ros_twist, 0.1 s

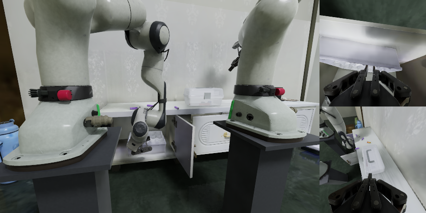R 427 -552 588, 19 59 -79, 95 -31 0, 0. L 452 101 78, 81 1 -59, -9 99 -11, 20. Camera -405 121 498, 96 -19 -19, -19 -98 0

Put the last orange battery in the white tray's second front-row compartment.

right_twist: {linear: {x: 0.000, y: 0.000, z: 0.000}, angular: {x: 0.00, y: 0.00, z: 0.00}}
right_gripper: {position: 0.000}
left_twist: {linear: {x: -0.182, y: -0.091, z: 0.168}, angular: {x: -0.31, y: 0.15, z: 0.67}}
left_gripper: {position: 0.020}
